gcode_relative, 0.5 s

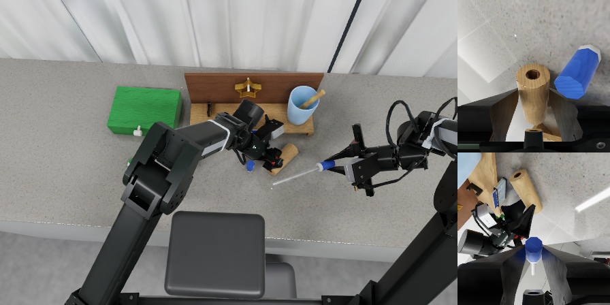R 330 -248 143, 10 80 -59, -83 -26 -49, 20. L 376 -129 29, -12 -65 -75, 62 54 -57, 40. Camera 90 -10 814, 37 2 -93, 0 -100 -2

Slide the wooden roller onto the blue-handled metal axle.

T1 G91 G1 X0.0 Y0.0 Z0.0 A0.0 B0.0 C0.0 S4.6
T2 G91 G1 X-3.2 Y16.5 Z38.3 A1.0 B0.0 C-0.6 S26.5
